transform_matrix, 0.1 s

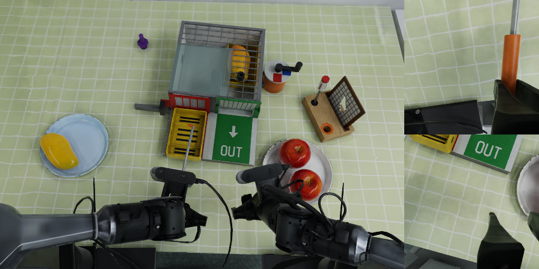R 149 -119 116, 41 12 -91, 28 -96 0, 43. L 108 70 109, 19 4 -98, -16 -98 -7, 16. Camera -6 0 850, 38 2 -92, 4 -100 0
right matrix: 0.871 0.276 0.407 0.149 0.249 -0.961 0.119 -0.119 0.424 -0.003 -0.906 0.116; gripper: 0.043
left matrix: 0.968 -0.158 0.193 0.108 -0.169 -0.985 0.043 0.070 0.183 -0.075 -0.980 0.109; gripper: 0.016

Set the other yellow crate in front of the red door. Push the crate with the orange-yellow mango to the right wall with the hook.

right matrix: 0.870 0.276 0.408 0.149 0.248 -0.961 0.121 -0.119 0.425 -0.004 -0.905 0.116; gripper: 0.042
left matrix: 0.983 0.059 0.175 0.091 0.052 -0.998 0.043 0.071 0.177 -0.033 -0.984 0.089; gripper: 0.000
